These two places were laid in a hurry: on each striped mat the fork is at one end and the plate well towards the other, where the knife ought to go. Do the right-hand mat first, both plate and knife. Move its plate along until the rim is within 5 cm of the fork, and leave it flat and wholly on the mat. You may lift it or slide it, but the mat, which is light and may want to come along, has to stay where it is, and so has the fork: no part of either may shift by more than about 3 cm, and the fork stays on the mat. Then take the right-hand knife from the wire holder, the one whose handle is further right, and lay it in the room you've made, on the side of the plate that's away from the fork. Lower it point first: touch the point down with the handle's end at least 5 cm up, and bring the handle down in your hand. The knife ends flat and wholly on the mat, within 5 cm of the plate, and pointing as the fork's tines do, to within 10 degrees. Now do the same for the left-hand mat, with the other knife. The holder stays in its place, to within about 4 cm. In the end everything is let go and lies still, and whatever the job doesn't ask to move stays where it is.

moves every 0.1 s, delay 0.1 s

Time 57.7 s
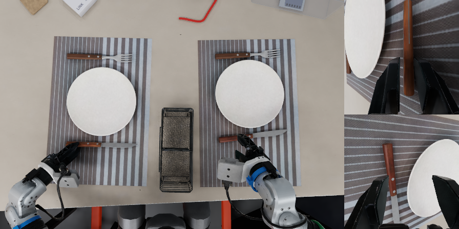C586 R544659240481584551497448585049e580624182 L434675237552558562497574433015e428643172

L496501486497500502500
L496499485497500502500
L494491485499500502515
L494482486501501502515
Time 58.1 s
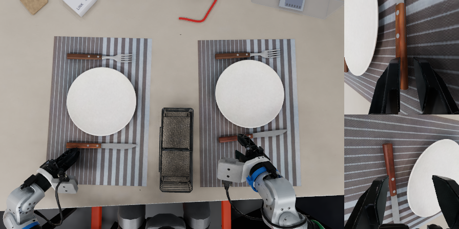C586 R544659240481584551497448585049e580624182 L433675233552559561497573432017e428642169

L493469489504501502530
L494457494509501501523
L496456500511501501521
L497464501509500501511
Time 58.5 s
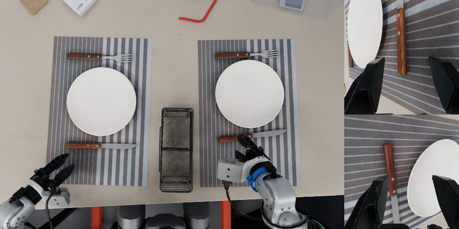C586 R544659240481584551497448585049e580624182 L430667227551559562496574433051e426638163

L498478503506500501506
L499486504504500501500
L499493503
L499494502
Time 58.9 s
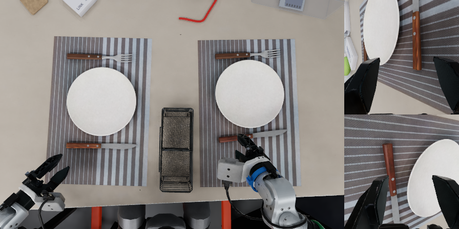C586 R544659240481584551497448585049e580624182 L430661227551555565496578437059e426636161

L498494502
L498495502
L498495502
L498495502
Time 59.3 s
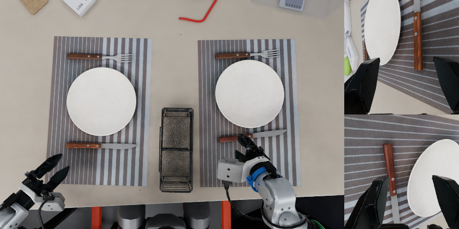C586 R544659240481584551497448585049e580624182 L430661227551555566496578437059e426636161

L498496501
L498496502
L498495502
L498496501
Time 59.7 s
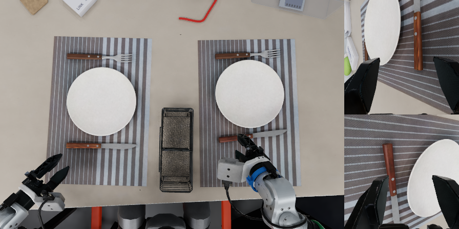C586 R544659240481584551497448585049e580624182 L430661227551555566496578437059e426636161

L498496501
L498495502
L498495502
L499496501
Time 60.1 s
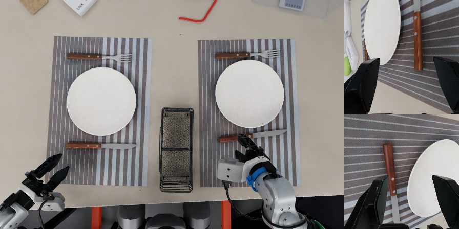C586 R544659240481584551497448585049e580624182 L430661227551555566496578437059e426636161

L498496501
L498495502
L499495502
L499496502
L499496502
L499495502
L498496501
L498496501
L499496502
L498496502
done
